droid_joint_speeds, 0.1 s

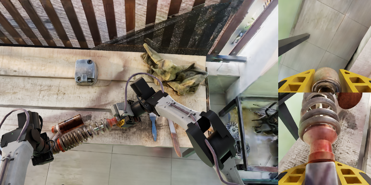R joints 40 135 95 -23 -55 -57, 302 124 38, -33 80 -50, 93 37 -2, 24. L joints 18 74 43 -60 -10 -94, 169 396 55, -7 17 -98, 92 39 0, 31. Camera 69 18 904, 38 2 -92, 0 -100 -2

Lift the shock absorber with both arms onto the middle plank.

[0.06, 0.18, 0.01, 0.06, 0.05, 0.13, 1.00, 0.13, 0.40, 0.32, 0.06, 0.00, 0.35, 1.00]
